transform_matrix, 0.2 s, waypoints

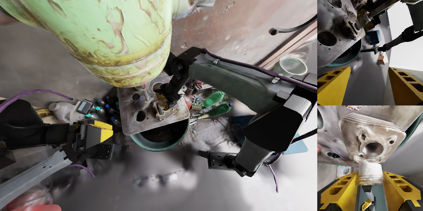R 256 -8 125, -30 39 -87, -78 -63 -1, 47. L 95 168 246, 20 -85 -48, -27 -52 81, 78. Camera 69 -11 551, 37 5 -93, 7 -100 -3
right matrix: 0.548 -0.780 -0.303 0.256 -0.677 -0.626 0.387 -0.008 -0.491 -0.007 -0.871 0.125; gripper: 0.047
left matrix: 0.942 -0.266 0.203 0.095 0.038 -0.518 -0.855 0.168 0.332 0.813 -0.478 0.246; gripper: 0.078

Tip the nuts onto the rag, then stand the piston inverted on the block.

right matrix: 0.554 -0.775 -0.304 0.255 -0.673 -0.632 0.385 -0.007 -0.490 -0.008 -0.871 0.123; gripper: 0.030
left matrix: 0.942 -0.266 0.203 0.095 0.038 -0.517 -0.855 0.168 0.332 0.813 -0.477 0.245
